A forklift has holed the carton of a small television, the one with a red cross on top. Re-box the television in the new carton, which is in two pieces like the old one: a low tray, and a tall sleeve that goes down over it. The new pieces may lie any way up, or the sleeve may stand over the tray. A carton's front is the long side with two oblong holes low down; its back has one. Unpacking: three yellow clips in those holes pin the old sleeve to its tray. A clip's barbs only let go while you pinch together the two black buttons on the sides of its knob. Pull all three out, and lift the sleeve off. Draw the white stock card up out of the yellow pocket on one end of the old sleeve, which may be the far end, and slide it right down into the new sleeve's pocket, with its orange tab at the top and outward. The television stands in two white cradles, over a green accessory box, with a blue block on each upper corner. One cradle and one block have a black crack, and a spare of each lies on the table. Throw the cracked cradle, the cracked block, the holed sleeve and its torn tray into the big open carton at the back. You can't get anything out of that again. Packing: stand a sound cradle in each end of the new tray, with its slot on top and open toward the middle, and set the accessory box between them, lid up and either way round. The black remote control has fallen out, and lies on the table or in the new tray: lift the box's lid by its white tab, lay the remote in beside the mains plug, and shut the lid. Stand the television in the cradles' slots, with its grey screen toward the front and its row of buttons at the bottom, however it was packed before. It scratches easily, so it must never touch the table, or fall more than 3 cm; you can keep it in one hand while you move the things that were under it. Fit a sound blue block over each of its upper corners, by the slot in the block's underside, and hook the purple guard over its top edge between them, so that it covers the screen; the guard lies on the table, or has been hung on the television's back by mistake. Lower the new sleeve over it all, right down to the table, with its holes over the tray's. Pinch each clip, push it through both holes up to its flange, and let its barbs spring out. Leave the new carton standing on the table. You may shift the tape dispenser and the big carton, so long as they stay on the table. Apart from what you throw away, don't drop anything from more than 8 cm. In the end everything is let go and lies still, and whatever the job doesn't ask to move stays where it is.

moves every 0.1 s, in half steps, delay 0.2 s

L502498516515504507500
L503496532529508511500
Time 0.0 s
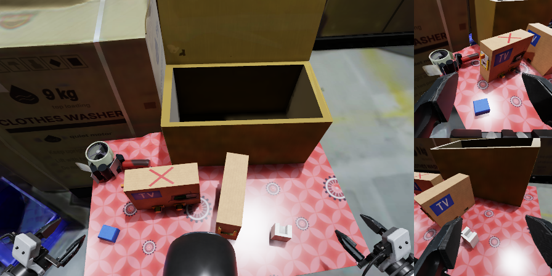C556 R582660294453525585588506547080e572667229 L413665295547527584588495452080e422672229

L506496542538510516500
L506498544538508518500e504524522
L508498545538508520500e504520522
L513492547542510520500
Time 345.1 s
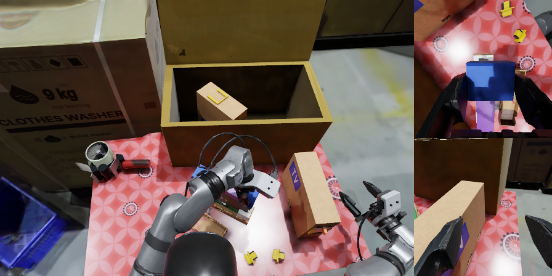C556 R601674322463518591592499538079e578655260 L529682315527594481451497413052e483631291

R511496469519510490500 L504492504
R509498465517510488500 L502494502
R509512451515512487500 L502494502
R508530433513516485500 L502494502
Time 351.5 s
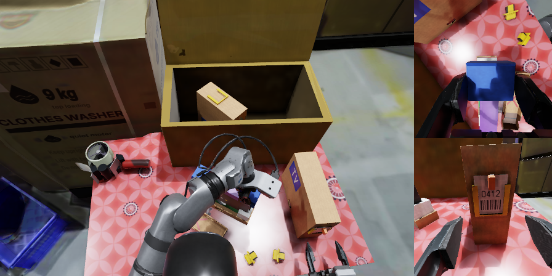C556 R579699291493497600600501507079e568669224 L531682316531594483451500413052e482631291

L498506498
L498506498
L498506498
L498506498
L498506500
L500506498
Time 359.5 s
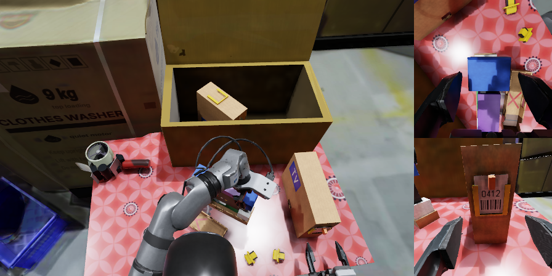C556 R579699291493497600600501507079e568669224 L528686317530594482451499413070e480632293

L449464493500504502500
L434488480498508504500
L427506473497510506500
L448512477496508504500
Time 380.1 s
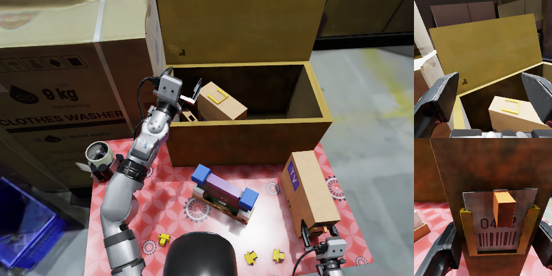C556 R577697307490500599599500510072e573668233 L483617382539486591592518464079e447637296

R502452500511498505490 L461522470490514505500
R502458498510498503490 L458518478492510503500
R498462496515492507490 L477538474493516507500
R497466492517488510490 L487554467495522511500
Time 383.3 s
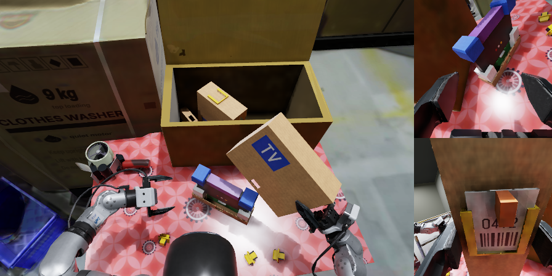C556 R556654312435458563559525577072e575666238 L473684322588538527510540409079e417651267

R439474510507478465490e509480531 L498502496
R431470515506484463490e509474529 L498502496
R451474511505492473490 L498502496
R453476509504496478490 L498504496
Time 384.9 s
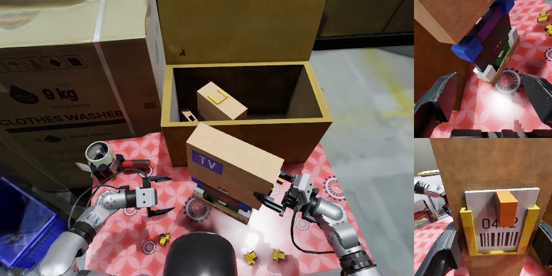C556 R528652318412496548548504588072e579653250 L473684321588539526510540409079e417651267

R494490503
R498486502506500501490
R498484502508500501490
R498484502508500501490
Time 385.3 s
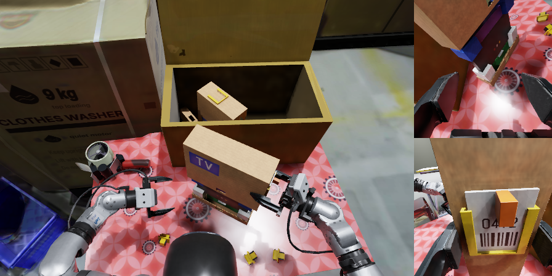C556 R527653318412499548548504588072e579653251 L473684321588539526510539409079e417651267

R500484502508500501490
R500482502506500501490
R500482502508502501490
R500482502508502503490
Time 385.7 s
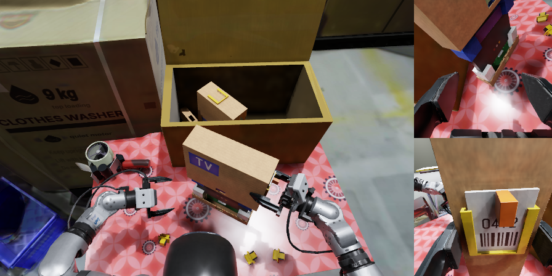C556 R527653318412500548548504588072e579653251 L473684321588539527510539409079e417651267

R500480502508500503490
R500480502508500503490
R502482502506500503490
R502482502506502503490
R502482502506502503490
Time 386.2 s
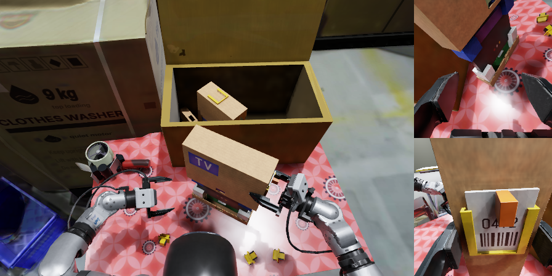C556 R526653318412499548548504588072e579653251 L473684321588539527510539409079e417651267

R502482504508502503490
R500480502508500503490
R500482502508500503490
R500482502506500503490
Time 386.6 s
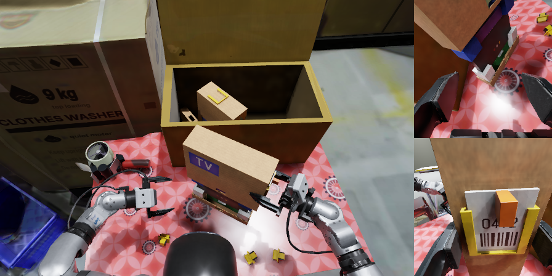C556 R526653318412499548548504588072e579653251 L473684321588539527510539409079e417651267

R500482502506500501490
R502480504508502503490
R502480504508502503490
R502480504508502503490
R500480502508500503490
R500480502508500503490
R502480502508500503490
R502482502506502503490
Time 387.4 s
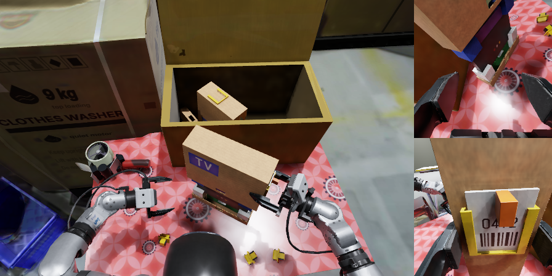C556 R526653318412500548548504588072e579652251 L473684321588539527510539409079e417651267

R502482504506502503490
R502482504508502503490
R500480502508500503490
R500480502508500503490
R500482502508500503490
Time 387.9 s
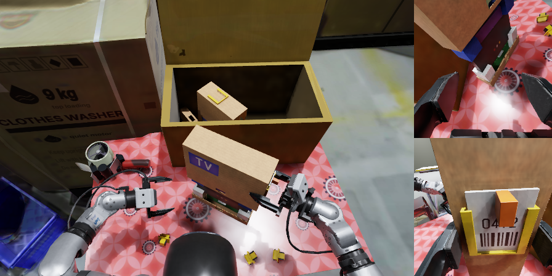C556 R526653318412500548548504588072e579652251 L473684321588539527510539409079e417651267

R500484502508500501490
R500488502508500501490
R500490502508500501490
R500492500508500503490
R502494500508500503490
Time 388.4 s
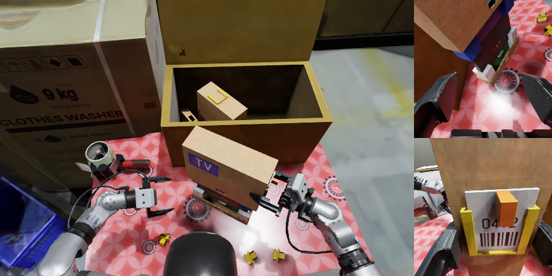C556 R526654318412500548548504588072e579653251 L473684321588539527510539409079e417651267

R500496500508500503490
R500498502508500501490
R500498502508502503490
R502496504508502503490
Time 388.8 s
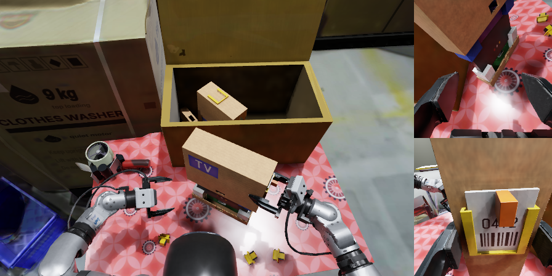C556 R526656317412500547547503588072e579654251 L473684321588539527510539409079e417651267

R500496502508500503490
R500498502506500501490
R500496504506500501490
R500496504508500503490
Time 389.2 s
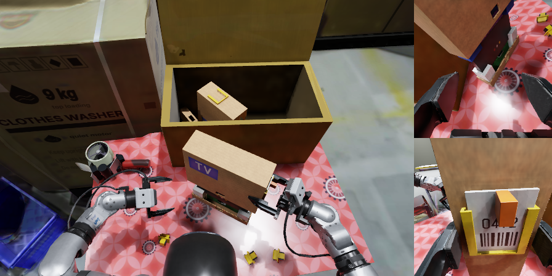C556 R526658317412500547547503588072e579656251 L473684321588539527510539409079e417651267

R500496502508500503490
R502498502508502503490
R500496502508500501490
R500492502506500503490
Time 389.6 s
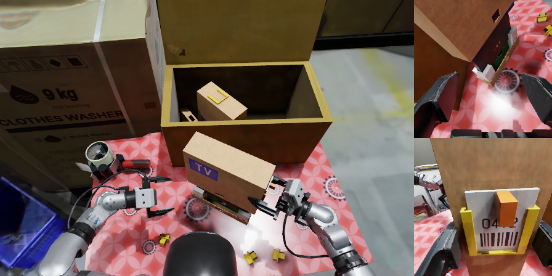C556 R526661318412500547547503588072e579657251 L473684321588539527510539409079e417651267

R500488502506500503490
R500484502508500503490
R500484502508500503490
R500484502508500501490
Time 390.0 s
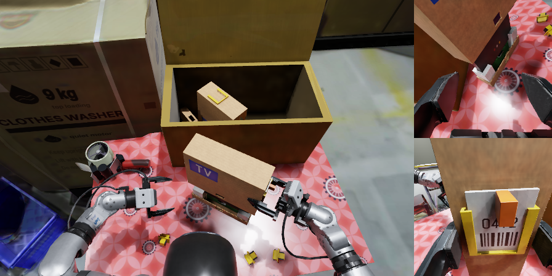C556 R526662317412500547547503588072e579658251 L473684321588539527510539409079e417651267

R500482502506500503490
R500482502506500503490
R500482504506500503490
R500482504506502503490
R500482504506502503490
R500482502506500503490
R498482502508500503490
R500482502508500503490
R500482502506500503490
R500482502506500503490
R500482502508500503490
R500482502508500503490
R500482502506500503490
R500482504506500501490
R500482504506500501490
R500482504506500503490
R500482502508500503490
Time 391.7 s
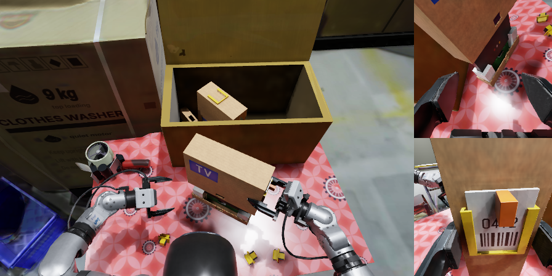C556 R526662317412500547547503588072e579658251 L473684321588539527510539409079e417651267

R500482502508500503490
R500482502506500503490
R500482502506502503490
R500508502508502503490
R498534502508500503490
R498554504510500503490
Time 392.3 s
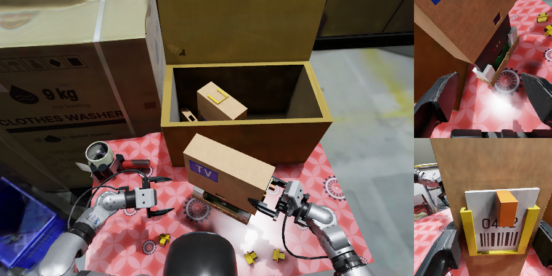C556 R526663317412499548547504588072e578660251 L473684321588539527510539409079e417651267

R498562502508500501490
R500556502510500501490
R498546502510500499490
R498534502510500501490
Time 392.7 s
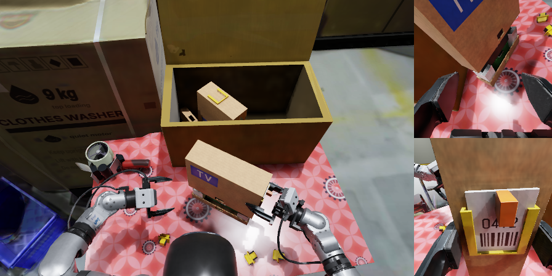C556 R526674318412498548548503588072e576667250 L473684321588539527510539409079e417651267

R498514500508498501490
R498508502508498501490
R496506502508498501490
R496506504508500503490
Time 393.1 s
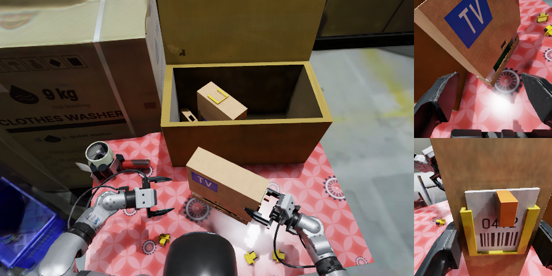C556 R527682317412498548548502588072e574673250 L473684321588539527510539409079e417651267

R498504502508500503490
R498500504508500503490
R496500504508500501490
R496500504508500501490
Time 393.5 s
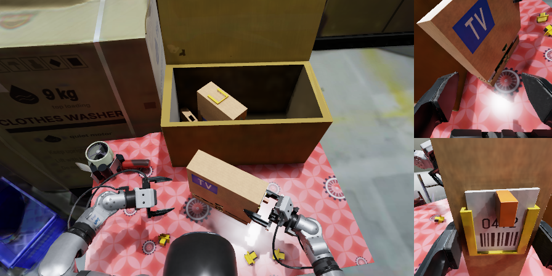C556 R527685317412497548548501588072e573675251 L473684321588539527510539409079e417651267

R496498502508498503490
R496492502506498503490
R496488502506500503490
R496486502506500501490
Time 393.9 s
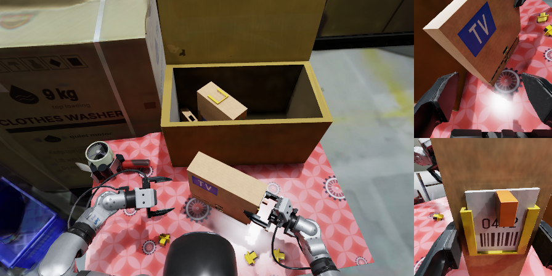C556 R527688317412497548548501588072e572677251 L473684321588539527510539409079e417651267

R496484502506500501490
R496484502506498503490
R496486502506498503490
R496486504506500503490
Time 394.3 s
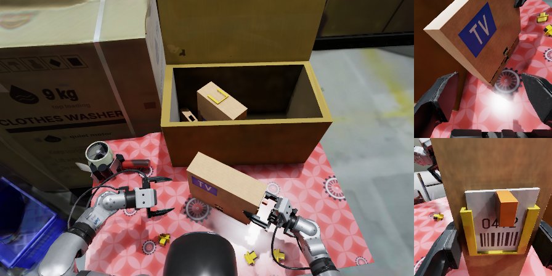C556 R526688317412497548548501588072e572677251 L473684321588539527510539409079e417651267

R496484504506500503490
R496482504508500503490
R496482502508500503490
R494484503508500503490
R494484503506498503490
R496484502506498503490
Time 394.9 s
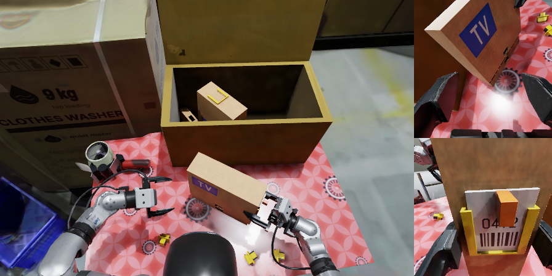C556 R527688317412497548548501588072e572677251 L473684321588539527510539409079e417651267

R496484504506500503490
R496484504506500503490
R496484504506500503490
R496482504506500503490
R496482504506500503490
R496482504506500503490
R496484504506500503490
R496484502506498503490
R496484502506498503490
R496484504506500503490
R496482504506500503490
R496482504506500503490
R495486507506500503490
R495488509506500503490
R497492508506500503490
R497496506506500501490
R496498504506500501490
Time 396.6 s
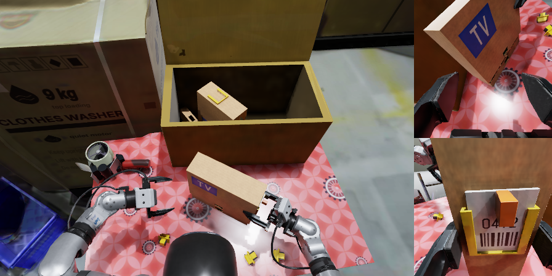C556 R526689318412497548548501588072e571677251 L473684321588539527510539409079e417651267

R494498503508498503490
R494498503508498503490
R496498504508500503490
R496500504506500503490
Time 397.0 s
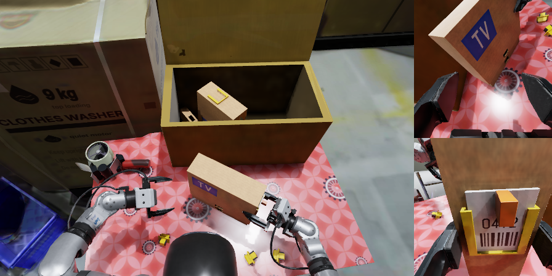C556 R526691318413498548548501588072e570679252 L473684321588539527510539409079e417651267

R496500504506500503490
R496502504
R496500504506500501490
R496498504508498501490
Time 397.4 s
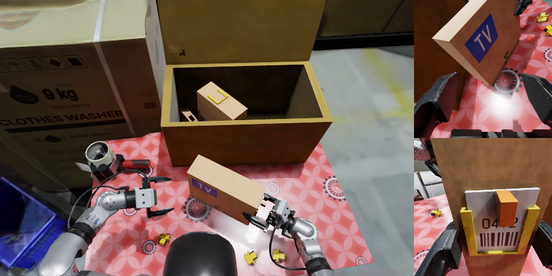C556 R526694318412497548548501588072e569680252 L473684321588539527510539409079e417651267

R494498505506498501490
R494500505506500503490
R494500505506500503490
R496500504506500503490
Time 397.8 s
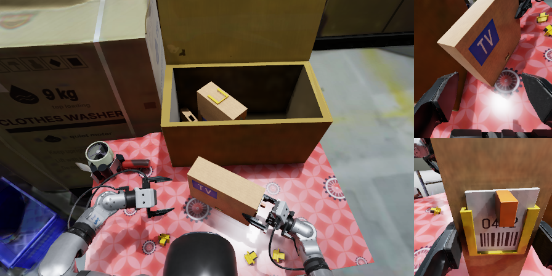C556 R526696318412497548548501588072e568682253 L473684321588539527510539409079e417651267

R496500504508500501490
R496498504508500501490
R494494505506498501490
R494490505506498503490
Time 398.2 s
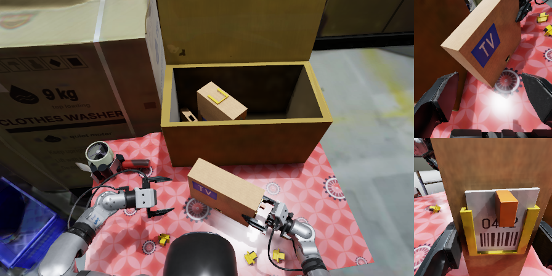C556 R526698317412497548548501588072e567683253 L473684321588538527510539409079e417651267

R494488505506500503490
R494486505506500503490
R494486505506500503490
R494486505506498503490
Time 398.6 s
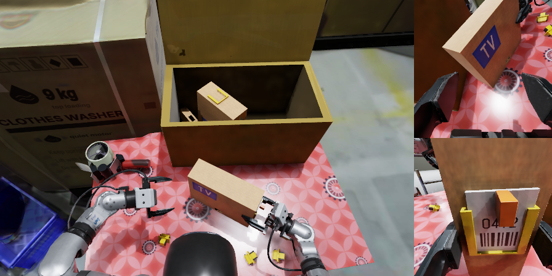C556 R526699317412497548548501588072e566683253 L473684321588538527510539409079e417651267

R494486505506498503490
R494486505506500503490
R494484505506500503490
R494484505506500503490
R494486505506500503490
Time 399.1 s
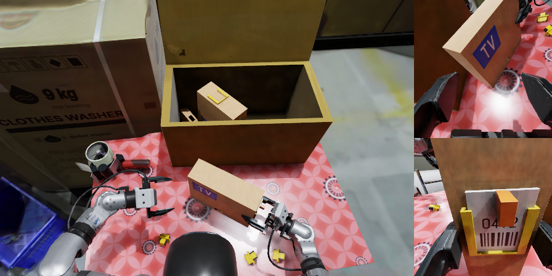C556 R527699318412497548548501588072e566684253 L473684321588538527510539409079e417651267

R494486503506500503490
R494486503506500503490
R494486505506500503490
R494486505506498503490
R494486505506498503490
R494484505506500503490
R494484505506500503490
R494484505506500503490
R494486503506500503490
R494486503506500503490
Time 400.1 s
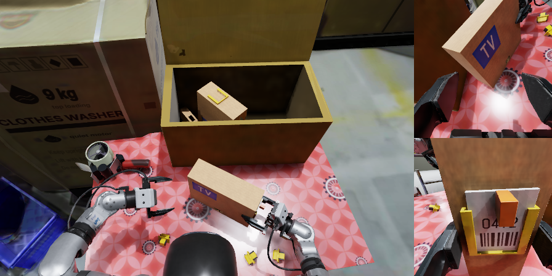C556 R526699318412497548548500588072e566684253 L473684321588538527510539409079e417651267

R494486503506500503490
R494486505506498503490
R494486505506498503490
R496488504
R498488504
R496488504
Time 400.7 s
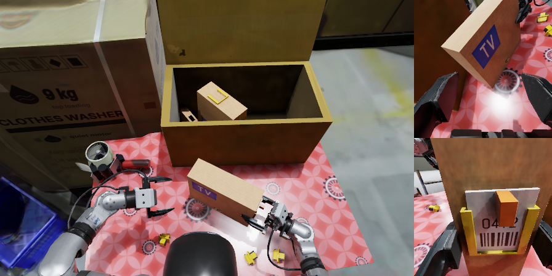C556 R526699318412497548548500588072e566684254 L473684321588538527510539409079e417651267

R498490504
R498490504
R498494504
R498498504
R498500504504502502514
R496500502504500502509
R496498502502500500507
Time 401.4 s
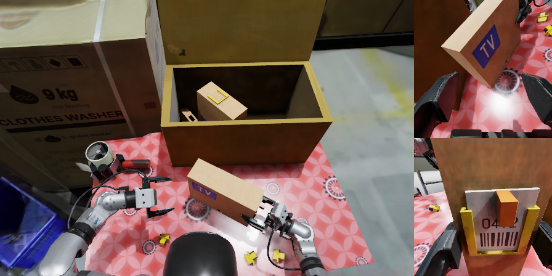C556 R526699318412496548548500588072e566684254 L473684321588538527510539409079e417651267

hold
hold
hold
hold
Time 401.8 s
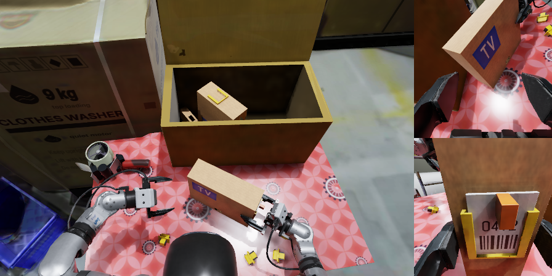C556 R526699318413494548548499588079e565685254 L473684321588538527510539409079e417651267

hold
hold
R525500486 L501510494507512509460
R550502473 L501518486512524519460
